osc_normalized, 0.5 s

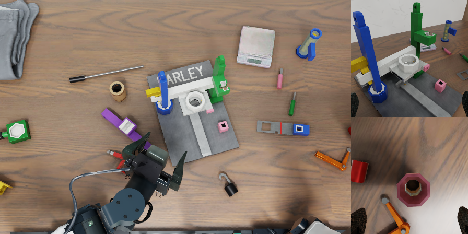R 204 -465 98, 17 -35 -92, -91 -42 -1, 81. L 206 60 190, 86 -47 -20, -48 -88 1, 90. Camera 22 38 925, 33 0 -95, 0 -100 0

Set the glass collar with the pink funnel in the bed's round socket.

[0.028, -0.061, -0.164, -0.004, 0.002, 0.001, -0.79, 0.000, 0.000, 0.000, 0.000, 0.000, 0.000, -1.00]
